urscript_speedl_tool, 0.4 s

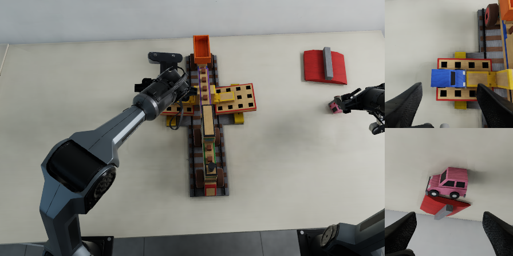R 480 734 459, -11 77 62, -96 7 -26, 95. L -83 696 454, -17 85 50, 98 17 4, 79. Camera 827, 0 90 43, 100 0 0

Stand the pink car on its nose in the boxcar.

speedl(in_tool([0.013, -0.006, 0.024, 0.01, -0.02, 0.09]), a=5) # right
rq_move(11) # right
speedl(in_tool([0.000, 0.000, 0.000, 0.00, 0.00, 0.00]), a=5) # left
rq_move(52) # left
